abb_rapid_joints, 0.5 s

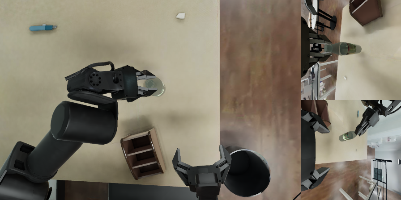R joints 22 -8 -10 -160 -18 79 -1, 356 -231 192, 79 10 -60, 12 -99 -1, 107. L joints -54 1 -47 -78 160 -60 73, 525 -95 199, 8 -58 -81, 99 14 0, 29. Camera 458 -196 845, 3 15 -99, 1 -99 -15
T_ROB_R: MoveAbsJ [22.3,-8.3,-9.8,-159.6,-18.4,79.4,-1.2], vmax, fine, tool0;
T_ROB_R: g_MoveTo 106.6;
T_ROB_L: MoveAbsJ [-54.5,0.7,-47.2,-78.1,159.6,-59.5,73.4], vmax, fine, tool0;
T_ROB_L: g_MoveTo 28.5;

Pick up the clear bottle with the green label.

T_ROB_L: MoveAbsJ [-55.9,1.8,-48.8,-78.6,163.2,-60.5,71.7], vmax, fine, tool0;
T_ROB_L: g_MoveTo 0.0;
